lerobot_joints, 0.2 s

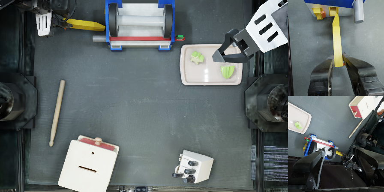R joints -38 -8 -24 30 110 -149, 99 -160 423, -28 37 -89, -51 72 46, 56. L joints 65 0 37 -37 45 89, 270 245 73, -1 -49 -87, -100 -1 1, 17. Camera -1 1 854, 3 -1 -100, 1 -100 1
{"right_j1.pos": -37.6, "right_j2.pos": -8.3, "right_j3.pos": -24.0, "right_j4.pos": 29.8, "right_j5.pos": 110.2, "right_j6.pos": -148.5, "right_grip.pos": 92, "left_j1.pos": 65.4, "left_j2.pos": 0.1, "left_j3.pos": 37.5, "left_j4.pos": -37.2, "left_j5.pos": 45.4, "left_j6.pos": 88.7, "left_grip.pos": 27}

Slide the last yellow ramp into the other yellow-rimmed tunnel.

{"right_j1.pos": -37.6, "right_j2.pos": -8.3, "right_j3.pos": -24.0, "right_j4.pos": 29.8, "right_j5.pos": 110.2, "right_j6.pos": -148.5, "right_grip.pos": 93, "left_j1.pos": 64.0, "left_j2.pos": 0.6, "left_j3.pos": 36.8, "left_j4.pos": -37.7, "left_j5.pos": 44.1, "left_j6.pos": 87.3, "left_grip.pos": 4}
